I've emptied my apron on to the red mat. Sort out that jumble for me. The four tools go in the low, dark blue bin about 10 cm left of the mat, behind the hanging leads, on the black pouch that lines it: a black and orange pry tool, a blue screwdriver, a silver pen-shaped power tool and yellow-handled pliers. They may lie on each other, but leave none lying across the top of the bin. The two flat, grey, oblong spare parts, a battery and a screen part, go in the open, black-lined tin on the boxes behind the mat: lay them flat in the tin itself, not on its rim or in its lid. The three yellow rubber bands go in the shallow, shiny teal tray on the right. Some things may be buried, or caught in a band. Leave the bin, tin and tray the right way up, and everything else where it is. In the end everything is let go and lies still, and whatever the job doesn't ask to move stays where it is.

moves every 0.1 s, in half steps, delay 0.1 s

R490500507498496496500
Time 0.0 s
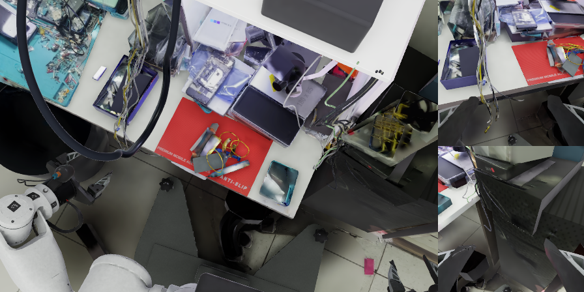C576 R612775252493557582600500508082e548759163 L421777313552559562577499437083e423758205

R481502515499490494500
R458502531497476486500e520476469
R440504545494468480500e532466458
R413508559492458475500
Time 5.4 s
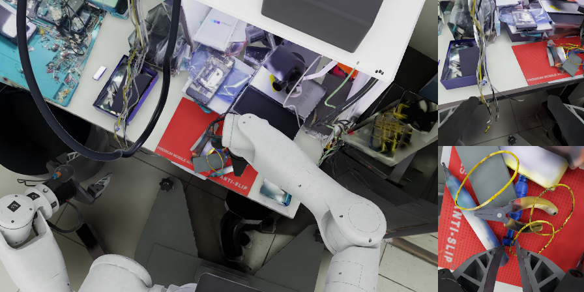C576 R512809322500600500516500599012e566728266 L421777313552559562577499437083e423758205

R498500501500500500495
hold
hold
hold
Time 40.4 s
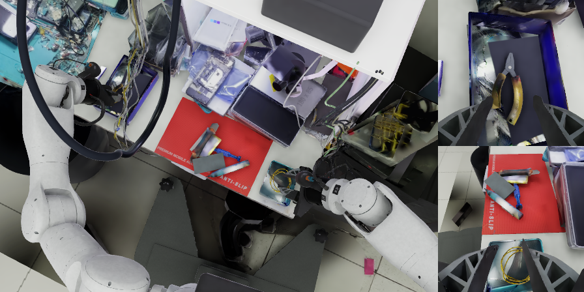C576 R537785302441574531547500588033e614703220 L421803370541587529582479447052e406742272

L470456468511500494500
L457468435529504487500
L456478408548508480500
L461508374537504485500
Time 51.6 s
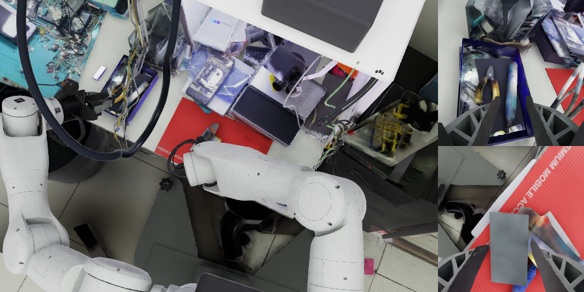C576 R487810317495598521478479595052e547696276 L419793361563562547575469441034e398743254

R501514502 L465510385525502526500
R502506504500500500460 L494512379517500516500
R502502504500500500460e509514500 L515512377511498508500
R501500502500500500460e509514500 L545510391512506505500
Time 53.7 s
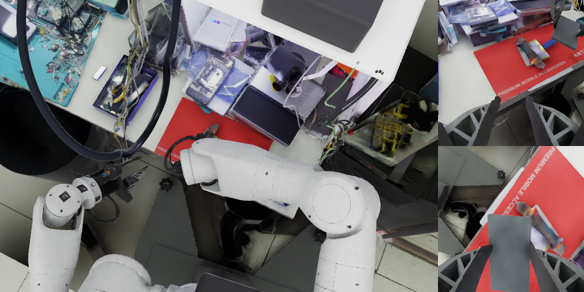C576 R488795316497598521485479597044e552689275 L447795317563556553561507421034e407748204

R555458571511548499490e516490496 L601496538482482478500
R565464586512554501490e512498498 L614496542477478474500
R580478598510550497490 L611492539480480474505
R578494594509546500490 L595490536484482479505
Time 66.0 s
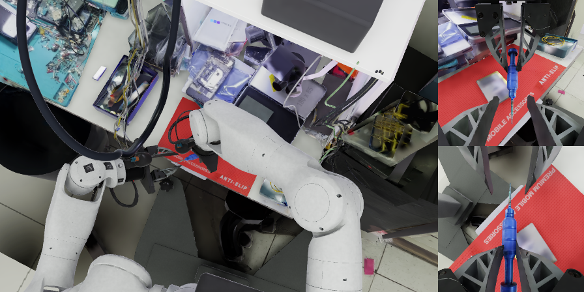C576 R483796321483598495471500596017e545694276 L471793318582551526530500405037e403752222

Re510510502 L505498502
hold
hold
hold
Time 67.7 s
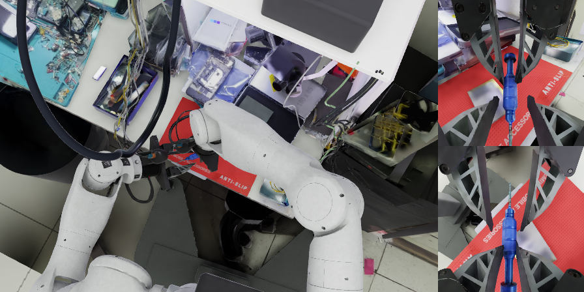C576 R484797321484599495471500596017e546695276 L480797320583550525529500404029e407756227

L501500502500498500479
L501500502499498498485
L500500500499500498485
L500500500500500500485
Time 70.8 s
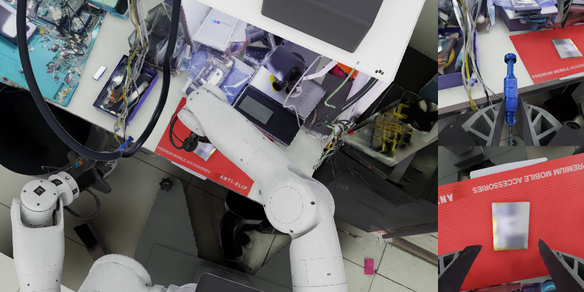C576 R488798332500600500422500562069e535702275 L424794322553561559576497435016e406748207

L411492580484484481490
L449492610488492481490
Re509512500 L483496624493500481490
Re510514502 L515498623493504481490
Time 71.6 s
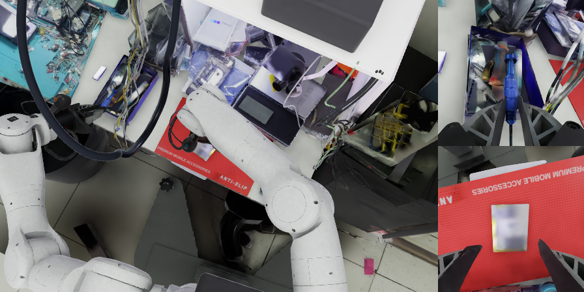C576 R488798332500600500422500562069e535704275 L417798358565559548574464444016e399746252

L566498570489508488490
L552508552494504492490
L541514540498502496490
L528518524
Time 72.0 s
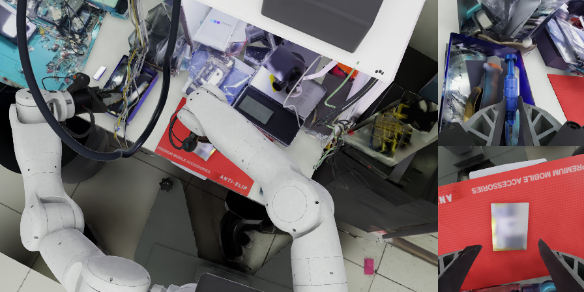C576 R488798332500600500421500562069e536704275 L428801369570559540570455444016e406744269

Re509512500 L522516516
Re509512500 L512508510502500499514
R494500497 L506502503502500499509
L501500502500500500506
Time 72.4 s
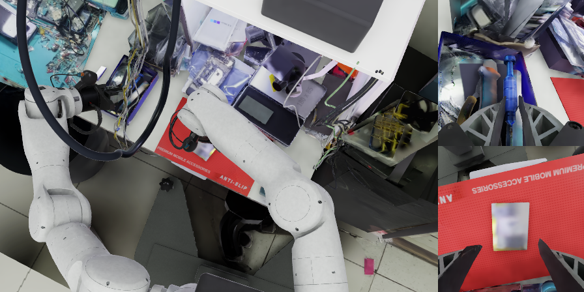C576 R488799332500600500422500562069e536706275 L431803372571558540569455444021e409744274

hold
hold
hold
hold
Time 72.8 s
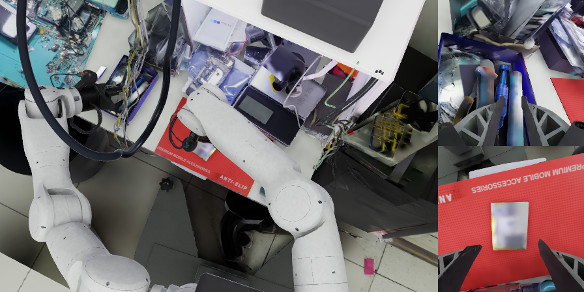C576 R488798332500600500422500562069e536706275 L431803372571558540569455444024e409744274

hold
hold
hold
R502508499 L498494496500500500507
R502518499 L495486496500500500508
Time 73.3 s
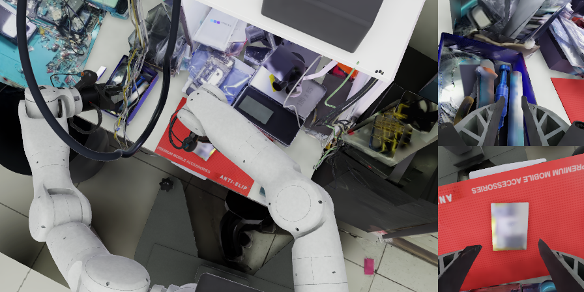C576 R488799332500600500422500562069e536706275 L432803372571559540569455444025e409743273

R500536500 L477470487502500499505
R500550500 L461456477
R498548496 L441464456512496519500
R500540500500498500500 L427474439524492537500
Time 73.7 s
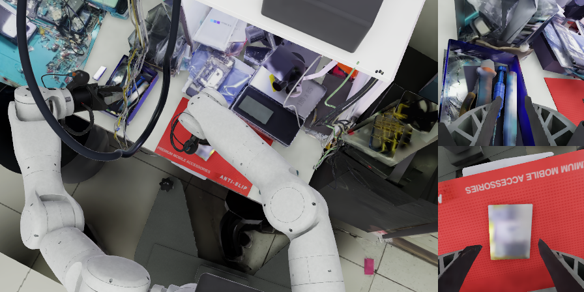C576 R488806332500600500422500562069e534711274 L426796369569559542571457444031e404743267

R498532501e489534492 L434490426519496537500
R500528500e491532491 L444498432513496529500
R493518495 L463498456510498520500
R497512499 L480500470506500512500
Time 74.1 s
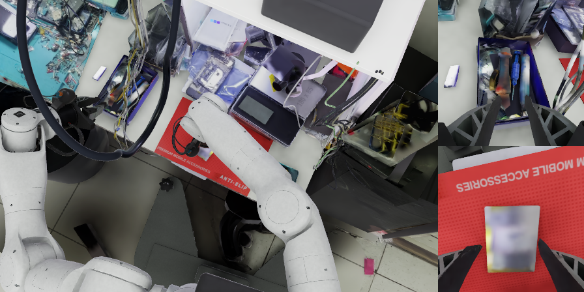C576 R489812332501600500421501561069e532716273 L414793359552566554580483443031e396745247

R496506500501500502460 L493498486505500504500
R497502499500500500460 L499498494
R500500500500500500460
R500500500500500500460
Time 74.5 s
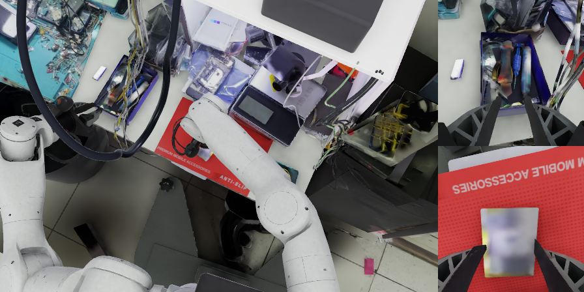C576 R488813332500600500421500562057e532717273 L412793356550567555581487443031e396745242

R500500500500500500460
hold
hold
R500490500
R500482500
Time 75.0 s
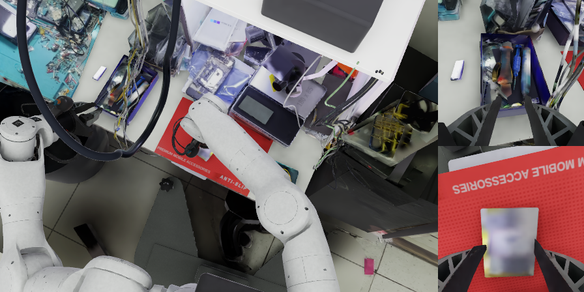C576 R488813332500600500421500562057e532717273 L412793356550567555581487443031e395745242

R497462499
R496448497
R495440494
R494438488e536472508
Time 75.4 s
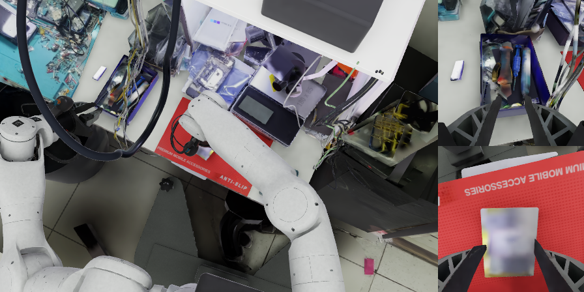C576 R488807331500600500422500562057e535713274 L412793356550567555581487442031e395745242

R494452488e527482504
R491468491
R496486497
R498494501
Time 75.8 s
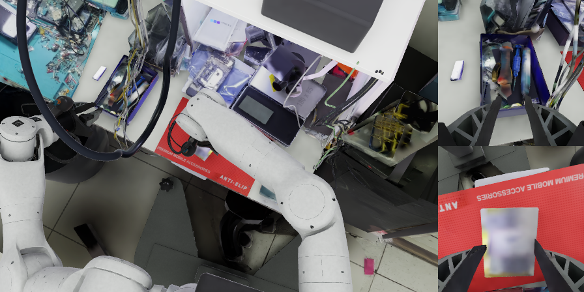C576 R488797329500600500421500562057e541708275 L412793356550566555581487442031e395745242

hold
hold
R503496501499494498490
R508492503501488497490
R519486506504476491490
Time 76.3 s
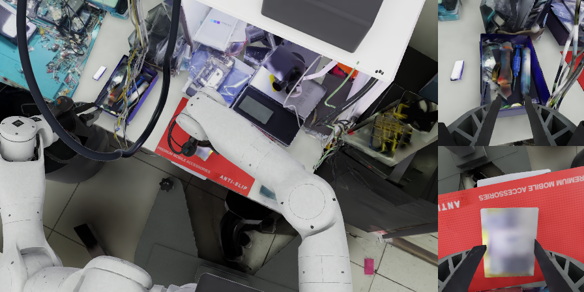C576 R488797329501600500419501559057e541707275 L412793356550566555581487442031e395745242

R529482508505464488490
R537478510505452484490
R548474514506444481490
R552474513508442480490
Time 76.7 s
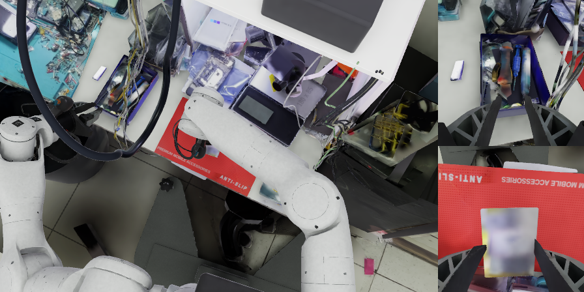C576 R494793330510599505406508532057e543703276 L412793356550566555581487442031e395745242

R558478515508442480490
R566486513508442480490
R573490514508442480490
R581496512505442479490
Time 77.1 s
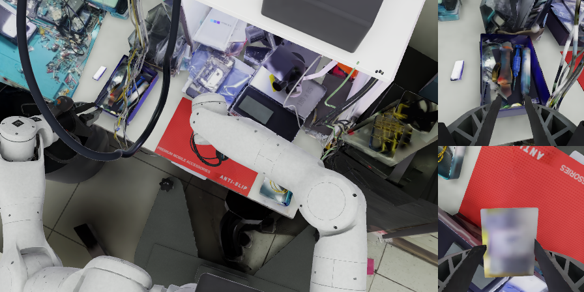C576 R507789334519597517403521490057e551696275 L412793356550566555581487442031e395745242

R585500512505440479490
R588502513505442479490e575490484
R586504509506444481490
R579506509504444482490
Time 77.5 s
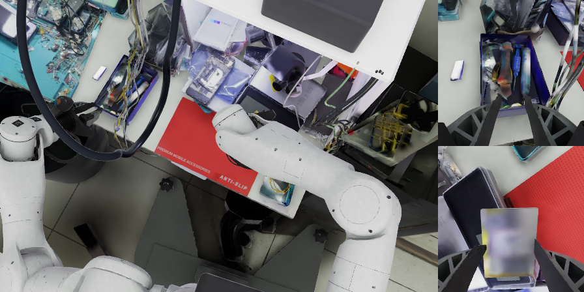C576 R525788338523592532421537451057e564692273 L412793356550566555581487442031e395745242

R577508505502446483490
R559508505502462487490e523458484
R547512503502476490490e496450493
R532516513503486492490
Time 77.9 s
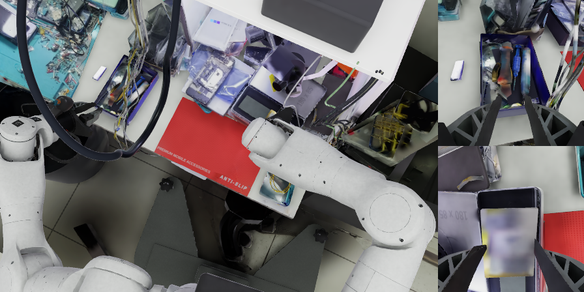C576 R538790340519589542446545429057e574689268 L412793356550566555581487442032e395745242

R522528511
R507528510e476500510
R504522503e473492509
R505506504501500497514
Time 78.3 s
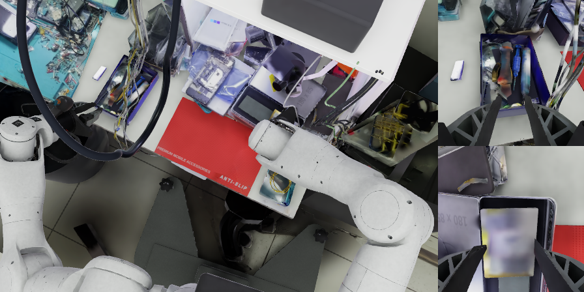C576 R541795342519588543449546428057e571687269 L412793356550566555581487442032e395745242

R505500504499500498509
R502498504500500500506
hold
hold
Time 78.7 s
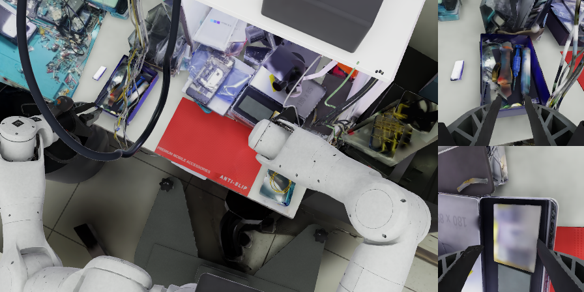C576 R541796342519588543449546427066e570686270 L412793356550566555581487442032e395745242

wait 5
R495492498
R491482496
R470468486
R454458477e474456498
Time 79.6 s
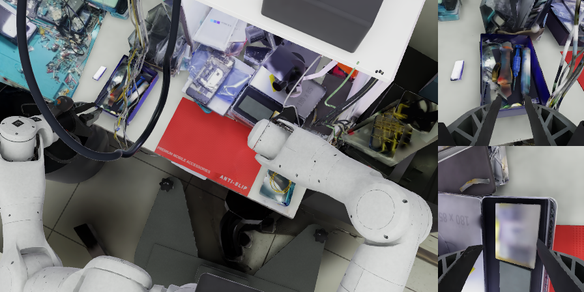C576 R541793341520588543449547428066e569684270 L412793356550566555581487442032e395745242

R424466463e457458504
R413474455
R414486452
R426488462
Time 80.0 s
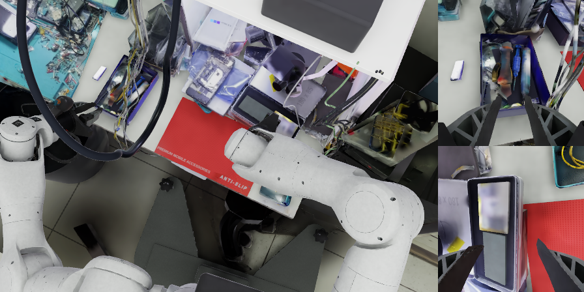C576 R527787334520588543448547428066e562678270 L412793356550566555581487442032e395745242

R450490474e454476502
R467494484e457474500
R488496495
R496500497
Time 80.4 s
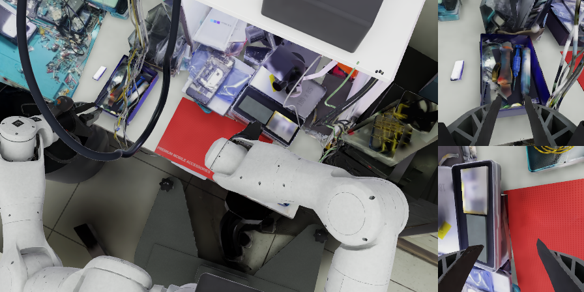C576 R517786329519588543449546428066e556674270 L412793356550566555581487442032e395745242

hold
hold
hold
hold
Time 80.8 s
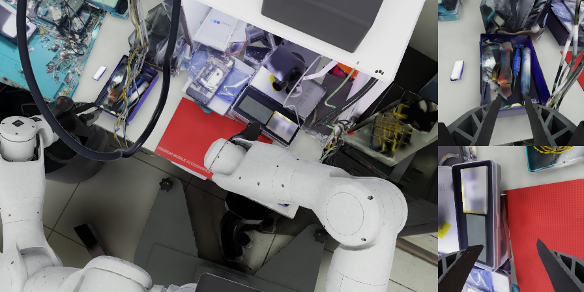C576 R517786329519588543449547428066e555674270 L412793356550566555581487442032e395745242

hold
hold
hold
hold
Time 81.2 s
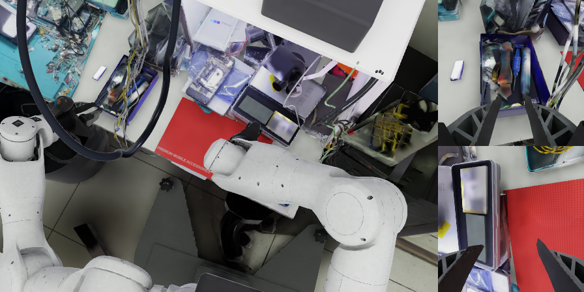C576 R517786329519588543449547428066e555674271 L412793356550566555581487442032e395745242

hold
hold
hold
hold
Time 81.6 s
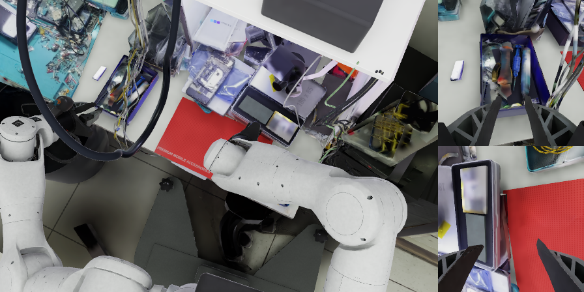C576 R517786329519588543449547428066e555674271 L412793356550566555581487442032e395745242

done
